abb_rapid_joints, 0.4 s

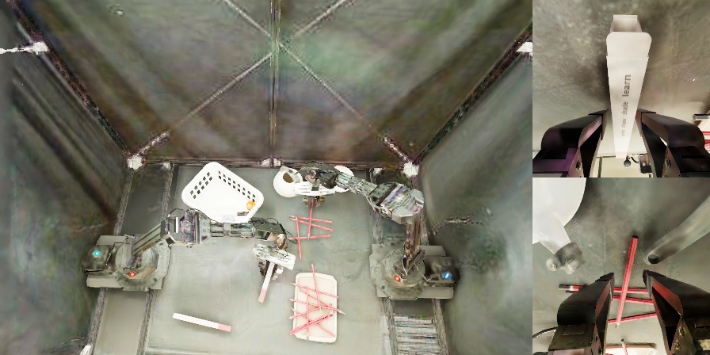R joints -44 23 11 9 64 39, 249 -163 33, -19 -1 -98, 4 -100 0, 28. L joints 9 40 -11 -27 74 -56, -28 0 20, -46 13 -88, -26 -96 0, 31. Camera -224 2 1234, 44 1 -90, 3 -100 0
T_ROB_R: MoveAbsJ [-44.3,23.4,10.6,8.8,63.7,39.1], vmax, fine, tool0;
T_ROB_R: g_MoveTo 28.1;
T_ROB_L: MoveAbsJ [8.7,40.4,-11.3,-27.5,74.2,-55.6], vmax, fine, tool0;
T_ROB_L: g_MoveTo 30.5;

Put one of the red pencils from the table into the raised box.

T_ROB_R: MoveAbsJ [-44.3,25.0,12.0,9.2,61.4,37.9], vmax, fine, tool0;
T_ROB_R: g_MoveTo 27.2;
T_ROB_L: g_MoveTo 29.7;
